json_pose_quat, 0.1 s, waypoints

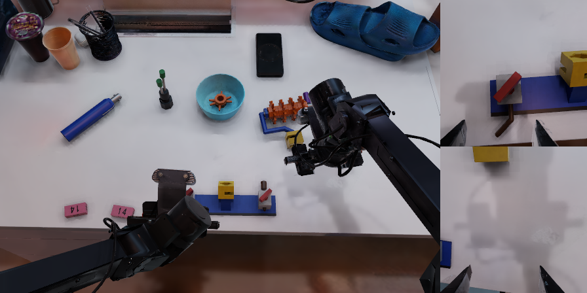R 363 -170 98, 14 4 -99, 23 -97 0, 53. L 267 112 73, 62 -2 -78, -3 -100 0, 50. Camera 17 -3 843, 46 5 -89, 5 -100 -3
{"right": {"position": [0.363, -0.170, 0.098], "rotation": [0.010, -0.991, -0.114, -0.070], "gripper": 0.053}, "left": {"position": [0.267, 0.112, 0.073], "rotation": [0.006, 0.944, -0.012, 0.330], "gripper": 0.050}}

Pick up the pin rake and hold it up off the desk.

{"right": {"position": [0.357, -0.172, 0.100], "rotation": [0.015, -0.991, -0.113, -0.070], "gripper": 0.054}, "left": {"position": [0.267, 0.111, 0.066], "rotation": [-0.001, 0.941, 0.004, 0.339], "gripper": 0.052}}
